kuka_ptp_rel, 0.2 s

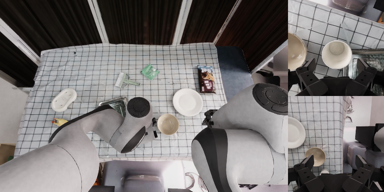R joints 1 -40 0 -155 0 112 45, 318 -244 307, -5 0 -100, -100 -2 5, 85. L joints -24 3 -10 -147 1 150 81, 374 -2 122, 0 -1 -100, -33 95 -1, 85. Camera 222 -24 885, 39 2 -92, 4 -100 -1

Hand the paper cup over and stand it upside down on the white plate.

L: PTP_REL {A1 -0.05, A2 1.25, A3 -0.13, A4 -0.56, A5 0.53, A6 1.80, A7 -0.71}
